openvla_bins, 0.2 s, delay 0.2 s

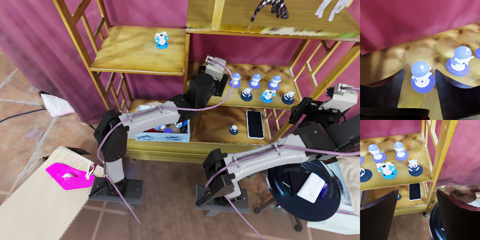R 410 -34 641, 19 -69 70, 98 19 -9, 71. L 144 -171 801, 45 -72 53, 89 40 -20, 59. Camera 900, 1 -54 -84

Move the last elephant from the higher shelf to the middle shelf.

128 128 128 128 128 128 210 130 139 113 128 132 136 175
